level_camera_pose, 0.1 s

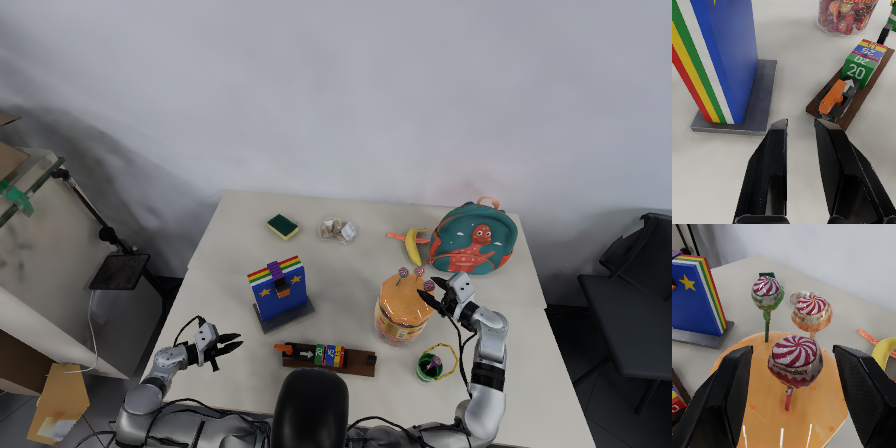R 247 745 428, -62 27 74, 77 1 64, 47. L -238 903 349, 82 36 45, 49 -3 -87, 15. Camera 1030, 2 77 64, 100 -3 0
R562686357438527574577501564047 L440726337582536545549497413015

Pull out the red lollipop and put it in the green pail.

R562686357438527574577501564042
